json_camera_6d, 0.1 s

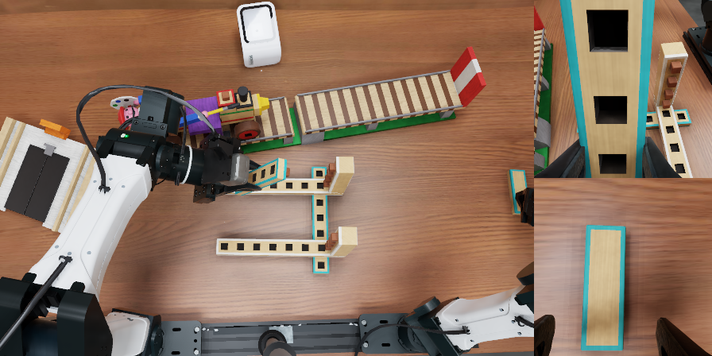R 535 41 893, 2 -21 98, 100 5 -1, 57. L -22 0 729, 89 17 42, -7 97 -24, 31. Camera 910, 1 -31 -95
{"right": {"position": [0.535, 0.041, 0.893], "rotation": [0.043, -0.977, -0.208, 0.999, 0.047, -0.015], "gripper": 0.057}, "left": {"position": [-0.022, 0.000, 0.729], "rotation": [0.447, -0.185, -0.875, -0.073, 0.967, -0.243], "gripper": 0.031}}

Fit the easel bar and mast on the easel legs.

{"right": {"position": [0.531, 0.041, 0.907], "rotation": [0.047, -0.978, -0.201, 0.999, 0.049, -0.004], "gripper": 0.058}, "left": {"position": [-0.022, 0.000, 0.729], "rotation": [0.449, -0.188, -0.874, -0.073, 0.967, -0.245], "gripper": 0.000}}
